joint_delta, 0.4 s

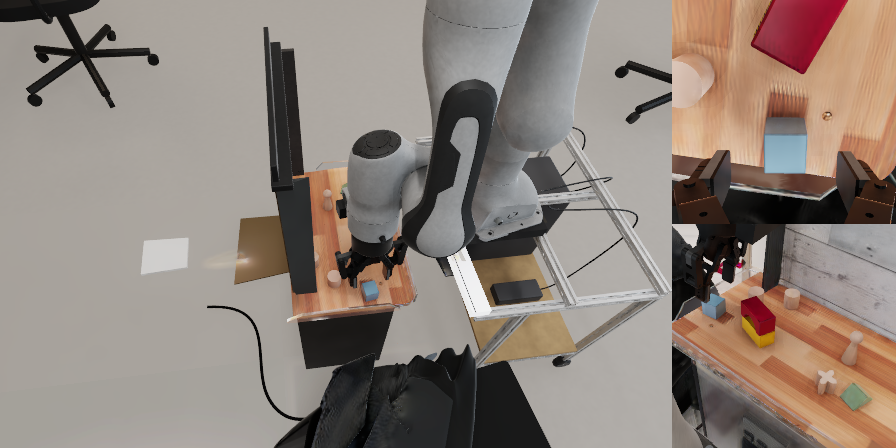R joints -14 7 48 -169 46 177 25, 269 152 64, -2 14 -99, -99 -15 0, 59. Camera 396 537 819, -8 -57 -82, -99 14 1

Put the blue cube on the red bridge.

R500527498506515518482501
